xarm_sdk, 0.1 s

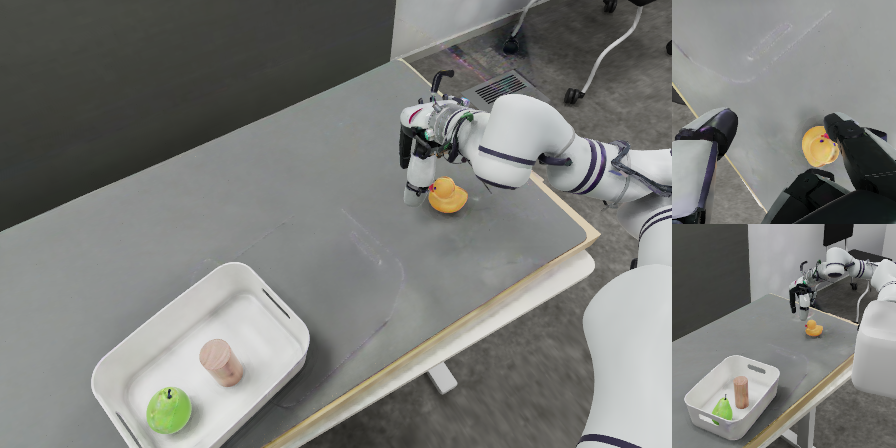R 258 -317 142, -3 16 -99, 39 -91 -16, 72, tips 31 20 153, 31 119 160, 2 70 89, -16 71 84, -36 71 81. Camera 204 180 753, 20 -51 -84, -94 -35 -1
arm.set_servo_cartesian([257.8, -316.9, 141.6, -170.7, -2.3, 22.7])
arm.set_gripper_position(648)
arm.move_thumb(31.5, 20.1, 152.9)
arm.move_index(31.4, 118.7, 160.1)
arm.move_middle(2.1, 69.9, 89.4)
arm.move_ring(-16.5, 70.5, 84.4)
arm.move_little(-35.9, 70.7, 80.8)

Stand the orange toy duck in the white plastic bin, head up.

arm.set_servo_cartesian([217.1, -369.6, 128.7, -171.7, -0.6, 17.0])
arm.set_gripper_position(624)
arm.move_thumb(31.6, 19.7, 152.8)
arm.move_index(31.6, 119.2, 160.1)
